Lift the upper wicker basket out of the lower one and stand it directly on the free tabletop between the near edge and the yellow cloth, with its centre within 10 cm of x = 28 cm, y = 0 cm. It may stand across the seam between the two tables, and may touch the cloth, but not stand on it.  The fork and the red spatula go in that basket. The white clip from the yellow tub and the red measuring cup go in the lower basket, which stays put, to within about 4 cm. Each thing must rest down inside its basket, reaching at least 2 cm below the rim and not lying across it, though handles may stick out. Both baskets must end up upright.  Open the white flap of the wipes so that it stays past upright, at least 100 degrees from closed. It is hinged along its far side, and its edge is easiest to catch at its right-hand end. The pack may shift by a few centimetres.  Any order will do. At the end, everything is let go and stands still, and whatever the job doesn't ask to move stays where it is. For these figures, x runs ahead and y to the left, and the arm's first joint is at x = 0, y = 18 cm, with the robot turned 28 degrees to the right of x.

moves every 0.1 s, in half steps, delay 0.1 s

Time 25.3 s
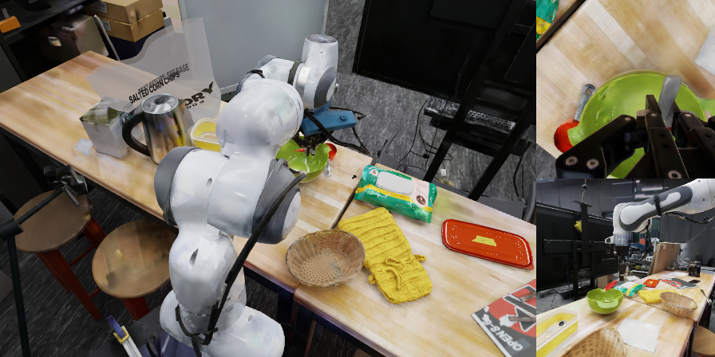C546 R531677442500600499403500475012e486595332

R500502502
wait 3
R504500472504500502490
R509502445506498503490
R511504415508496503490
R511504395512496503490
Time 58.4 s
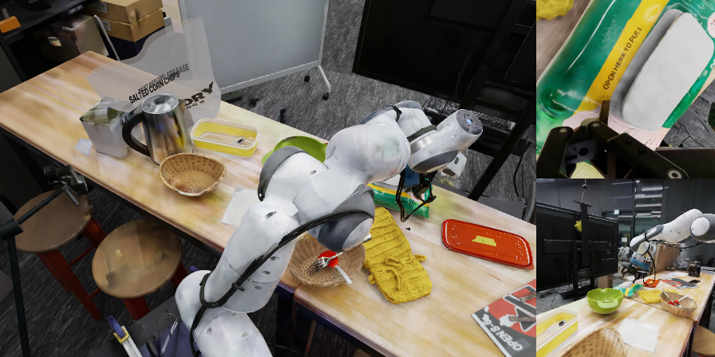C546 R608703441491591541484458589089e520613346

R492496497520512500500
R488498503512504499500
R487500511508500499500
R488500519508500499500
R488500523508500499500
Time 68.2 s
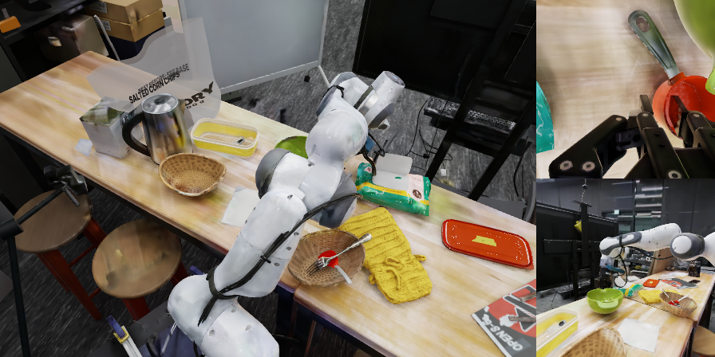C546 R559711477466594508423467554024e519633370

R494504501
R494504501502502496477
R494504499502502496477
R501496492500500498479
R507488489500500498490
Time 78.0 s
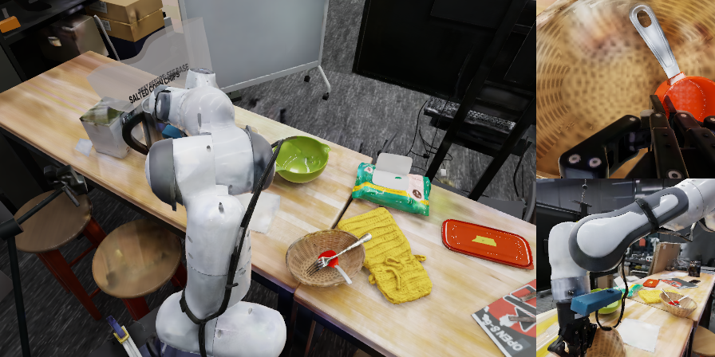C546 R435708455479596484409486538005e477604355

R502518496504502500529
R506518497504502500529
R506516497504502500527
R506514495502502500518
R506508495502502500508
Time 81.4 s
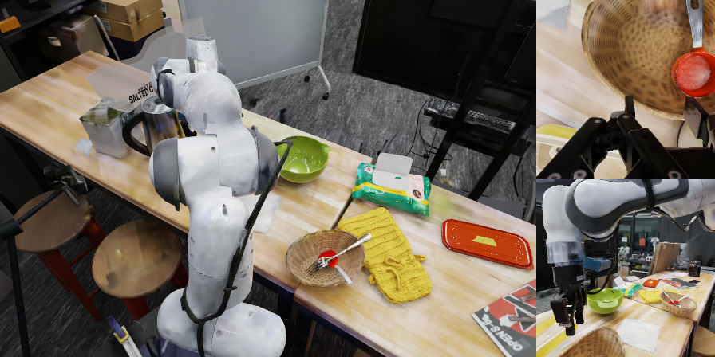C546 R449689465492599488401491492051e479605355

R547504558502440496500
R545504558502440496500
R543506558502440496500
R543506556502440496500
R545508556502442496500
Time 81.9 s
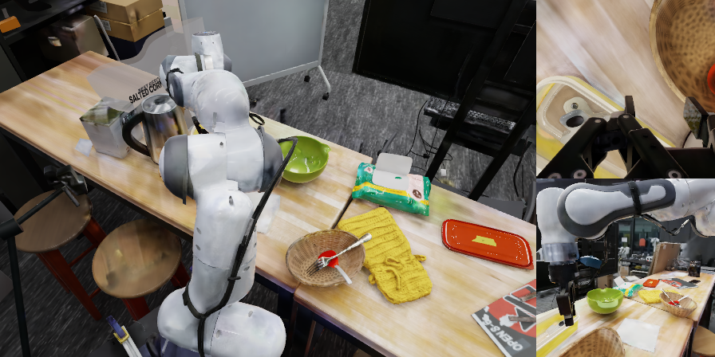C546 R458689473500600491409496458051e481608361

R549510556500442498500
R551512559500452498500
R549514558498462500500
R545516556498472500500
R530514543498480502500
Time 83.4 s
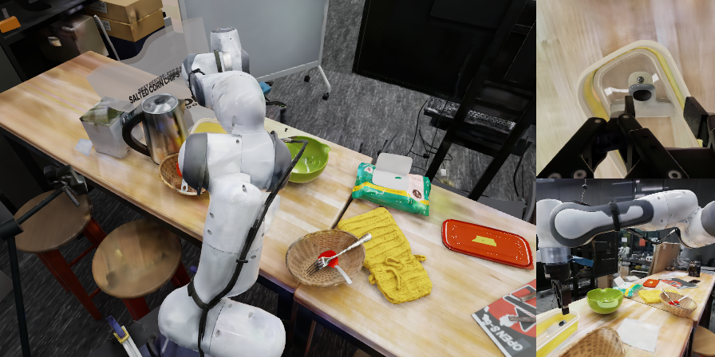C546 R474691487505600496430501428051e485617371

R509510515496494500500
R507508513496494500500
R505508510496494500500
R503508510496494500500
R501508512
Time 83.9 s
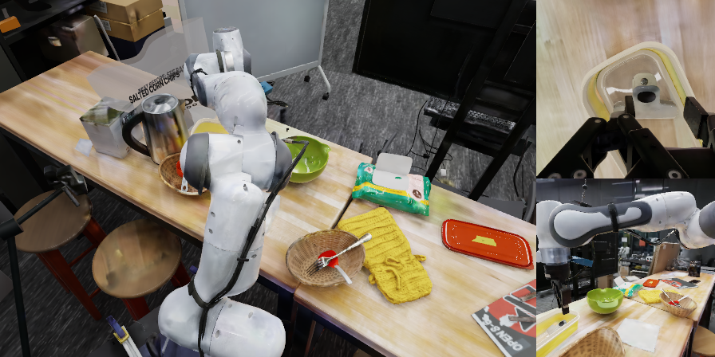C546 R475692488505600495431500427051e486618372

R499504512
R497500508
R496496504
R498494500
R500496498
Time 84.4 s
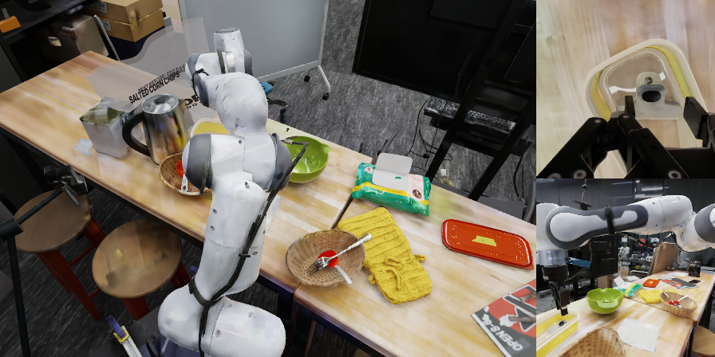C546 R475693490505600495432500426051e486620374

hold
hold
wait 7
R500526496500496500500
R500554496500492500500
R500570500500494500500
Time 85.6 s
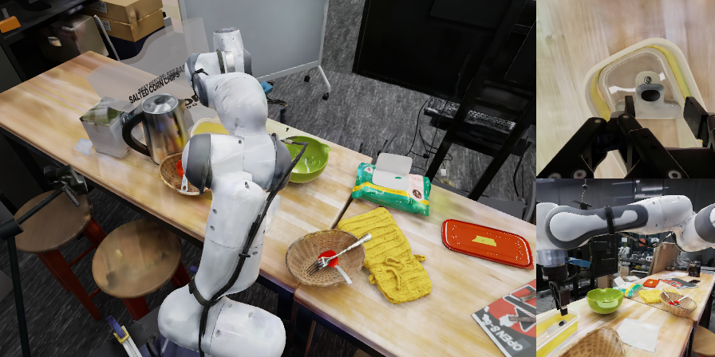C546 R475695489506600494433499425051e486621374

R502576504
R501566508
R503556510
R503542510
R503532510
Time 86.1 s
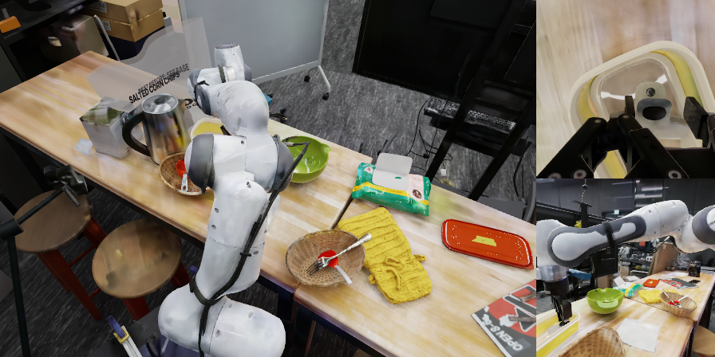C546 R475706488506600493435498424051e486622375

R501524510506500501500
R501520510506500501500
R501514510
R501510510
R503506510
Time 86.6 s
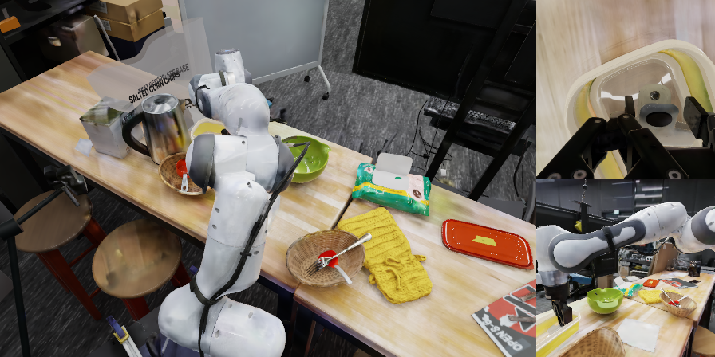C546 R475709488506600493435499424051e487622375

R503506510
R503506508504502500460
R501504506502502500460
R500490502502502500460
R498476502500502500463
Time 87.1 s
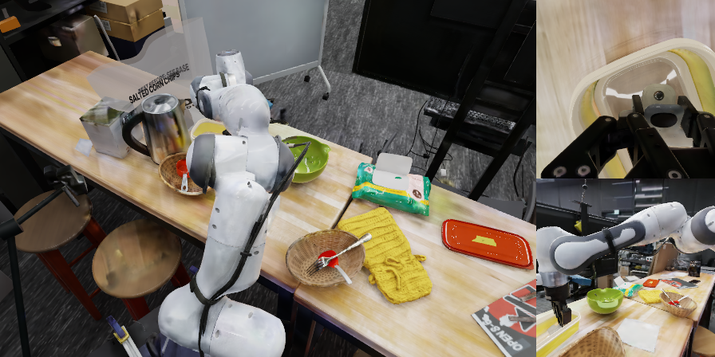C546 R475710489506600495435500424034e487622375

R498454502500502500467
R498432500500502500467
R498412498500502502467
R495402494
R491398491
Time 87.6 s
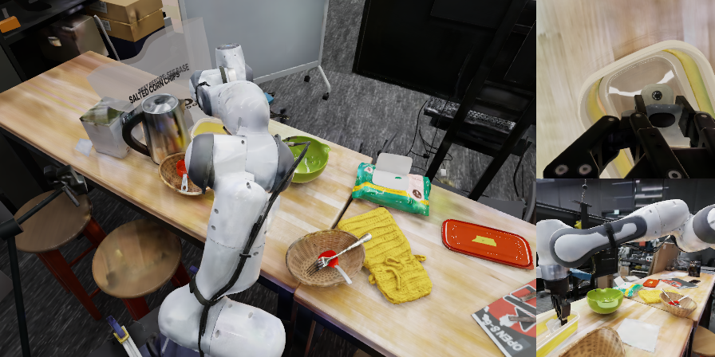C546 R477701490507600497434503425034e487620374

R485400491494498503490
R483428490494498505490
R481454492494498505490
R483478492494498505490
R483488492494498505490
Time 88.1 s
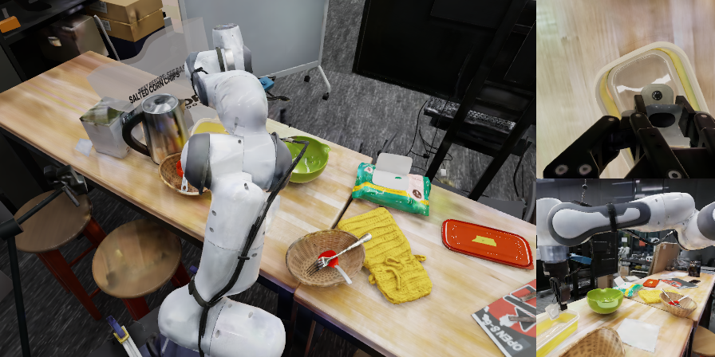C546 R477689490508600498434504425034e485619373

R483490492494498505490
R483490492494498505490
R484492497495498506490
R490496501
R496502504
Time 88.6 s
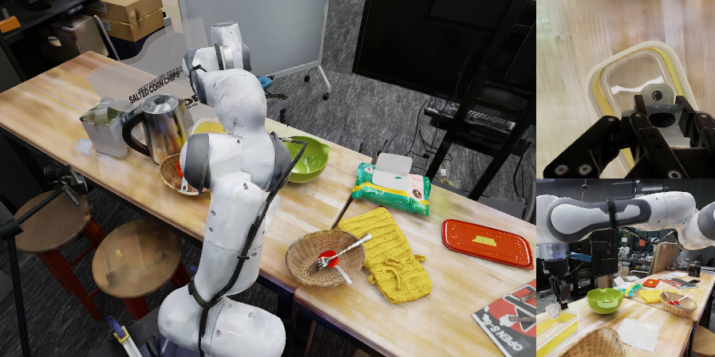C546 R475688489507600495435501424034e485619373

R500504504
R500504502
hold
hold
hold
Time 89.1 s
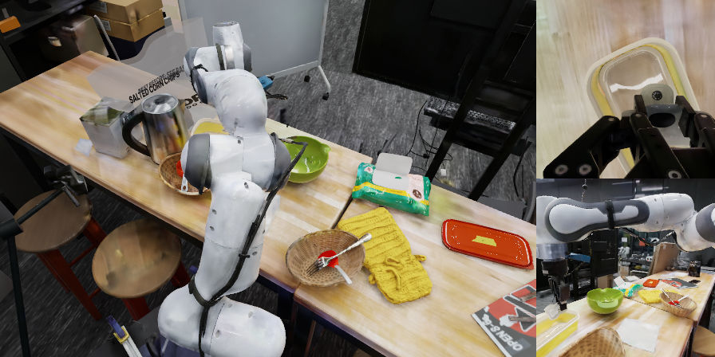C546 R475688490505600495435500424034e485619373

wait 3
R488498473500496500490
R474496450500490500490
R462496426500484500490
R460494410502482498490
R462494400504482496490
R469496395504482496490
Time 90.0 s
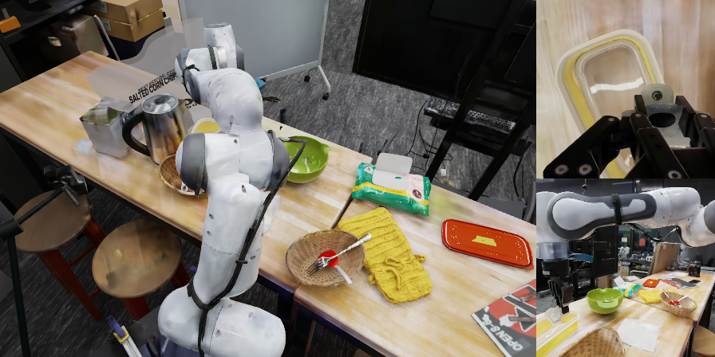C546 R467687482504600494442497419034e484614367

R471500391504482496490
R473504391504482496490
R473506391504482496490
R473506393504482496490
R473510395506480497490
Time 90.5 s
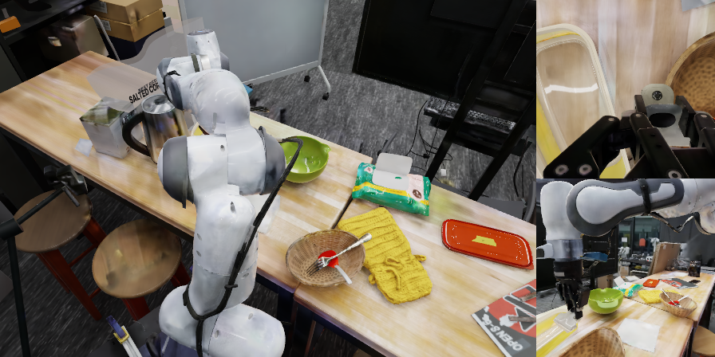C546 R458686466504600494452496412034e480604354

R475514397506480497490
R480532406506482495490
R485546414506486495490
R494566431506492497490
R502574448506496497490
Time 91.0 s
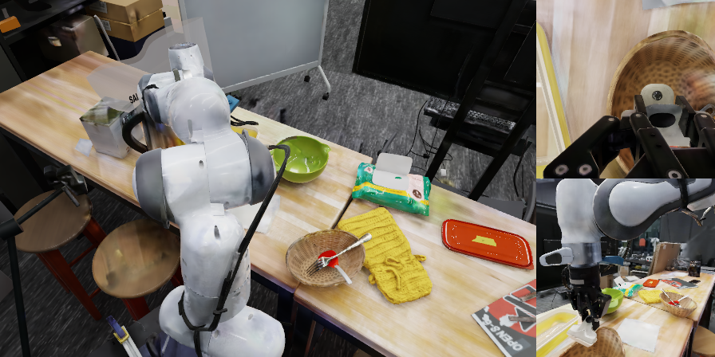C546 R450690452505600494462497408034e476598342

R509560465506498497490
R512556475506500499490
R512548483506500499490
R511544487506500499490
R513534489506500497490
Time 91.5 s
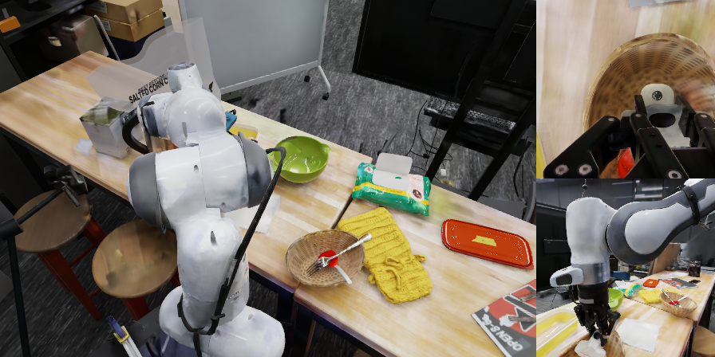C546 R449699448505600495463497407034e475597340

R513532491506500497490
R512530495506500497490
R512532495506500497490
R512528497506500497490
R512530497506502497490
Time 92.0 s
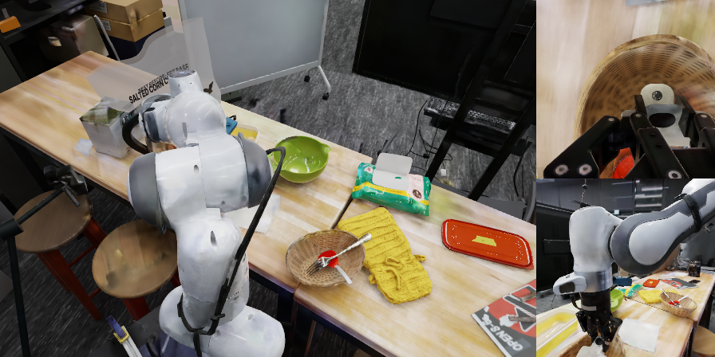C546 R449703447505600495463497407034e475597340

R512530499504502496490
R512528499504502496490
R514526501504502496490
R514522501506502497490
R514520501506502495490
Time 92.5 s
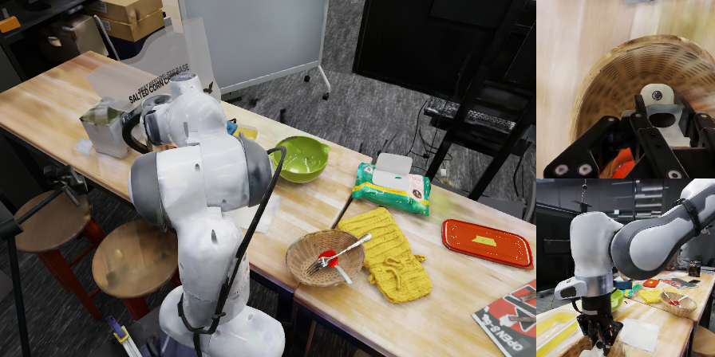C546 R449705446505600494463496407034e476597341

R514516501506502495517
R514516501506502495517
R514514501506502495517
R514514501506502495510
R512512499505502494500
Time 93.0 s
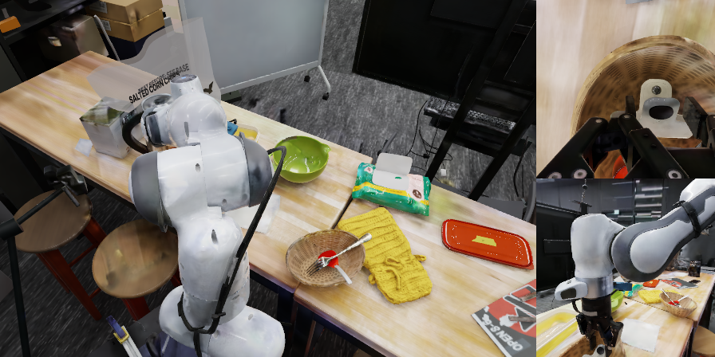C546 R450706447505600496463498407051e476598341

R508508497
R504502496
hold
R502496498
R502494498
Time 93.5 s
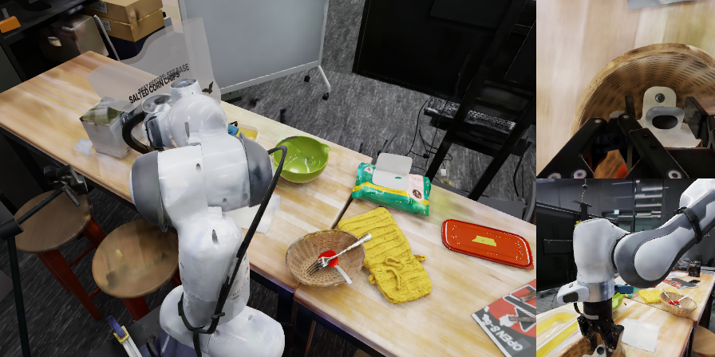C546 R451708447507600497462500407051e476597341

R502496498
R500496498
hold
R500486498
R500474498
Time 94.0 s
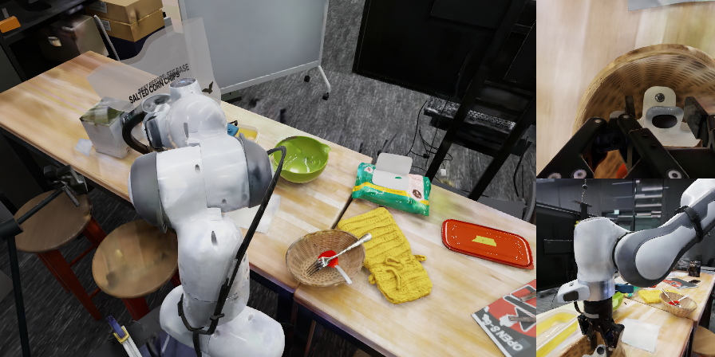C546 R451707447507600498462500407051e475597340

R500452498
R498432498
R496416496
R492406495495498506500
R490402495493498507500
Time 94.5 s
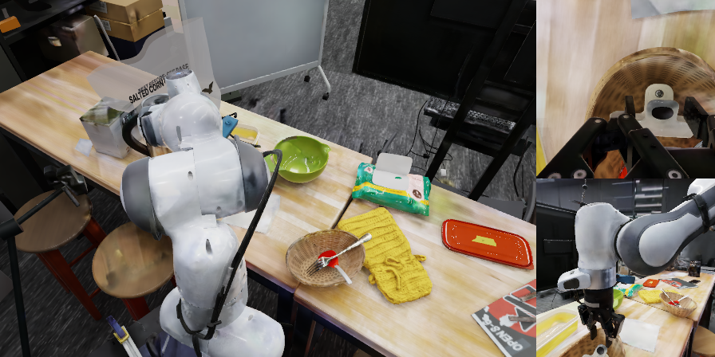C546 R452697447510600500461504408051e474596336

R488402495493496507500
R488430497493496507500
R488458497493496509500
R488482497491496509500
R488494495491496509500
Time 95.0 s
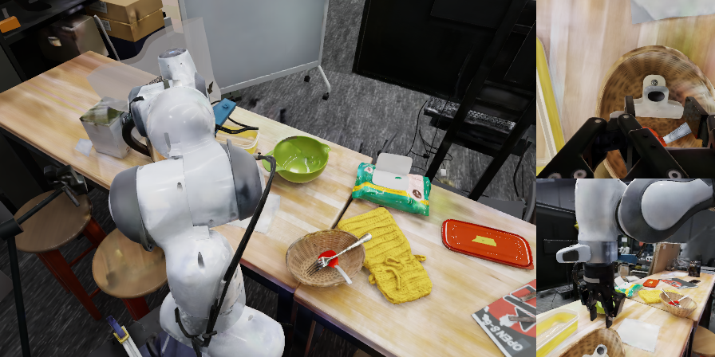C546 R452685447511599501461505408051e472595332

R488494497491496509500
R488494497491494509500
R490494501493496507500
R492496505495496506500
R494500505
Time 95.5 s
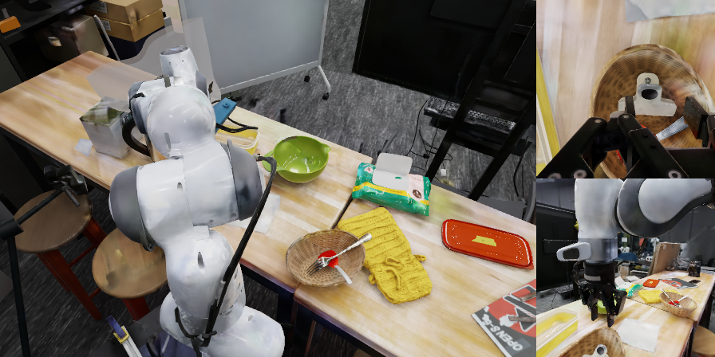C546 R451684446508600498462501407051e473595332

R495504506
R498504504
hold
hold
hold
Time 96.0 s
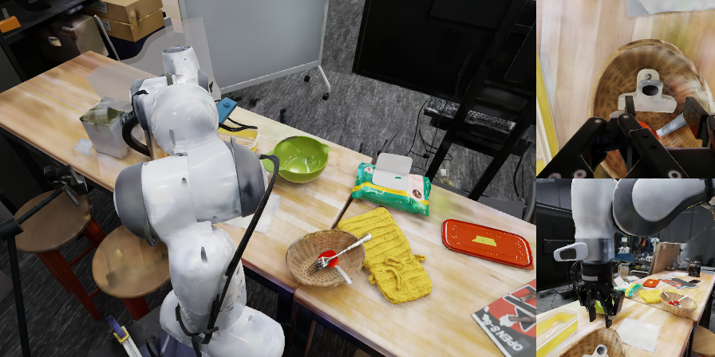C546 R451685447506600497463499407051e473595334

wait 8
R502498496
R504498496
R504500498
R504500498
R504502498
R504502498
R504502498
